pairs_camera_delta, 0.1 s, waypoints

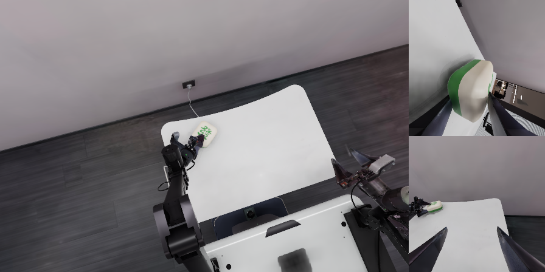R 484 71 664, -48 -76 45, 88 -40 26, 88. L -16 16 836, 50 -59 64, 28 -58 -76, 56. Camera 867, 0 -19 -98

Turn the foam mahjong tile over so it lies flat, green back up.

L: position x=-1 y=+0 z=+1 rotation rx=-0.5 ry=+0.0 rz=-0.1 grip=-9
